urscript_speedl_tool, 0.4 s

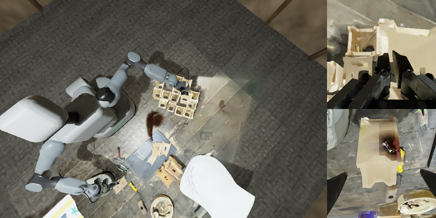R -498 1261 -587, 25 91 -32, 81 -2 59, 101. L 261 1118 348, 63 75 -20, -26 -4 -96, 7. Camera 1449, 0 98 17, 100 0 0

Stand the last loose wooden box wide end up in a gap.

speedl(in_tool([-0.002, 0.000, 0.017, 0.00, 0.00, 0.00]), a=5) # right
rq_move(0) # right
speedl(in_tool([-0.008, 0.002, 0.001, 0.00, -0.01, 0.00]), a=5) # left
rq_move(255) # left
